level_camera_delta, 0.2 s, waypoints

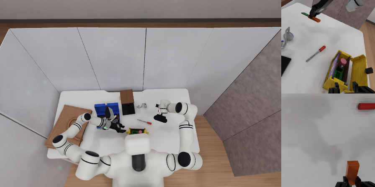R 191 1296 594, 5 90 44, -96 -9 28, 19. L -106 1259 391, 71 70 0, 32 -32 -89, 35. Camera 1395, 2 87 49, 100 -2 0

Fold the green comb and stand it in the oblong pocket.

R480483488496510506481 L503485502493493500501
